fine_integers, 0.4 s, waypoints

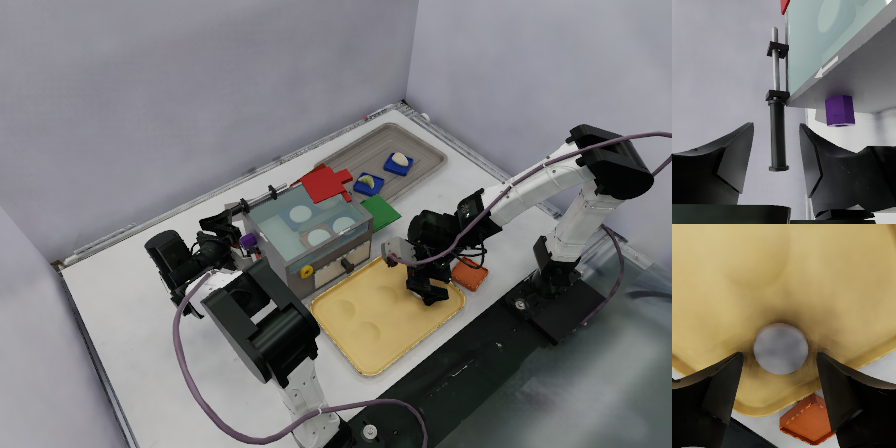R 171 -93 21, 23 30 -93, 78 -62 0, 77. L 467 220 187, 39 -91 -14, -30 2 -95, 50. Camera -154 415 903, 52 -39 -76, -61 -80 0
17056,-9327,2078,-26369,-12680,-5146,7750,46718,22023,18664,-7665,21757,-20008,5030

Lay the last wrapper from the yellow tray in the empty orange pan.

17450,-8841,1966,-26283,-12626,-5311,7810,45521,22098,19134,-7738,21767,-20145,5029
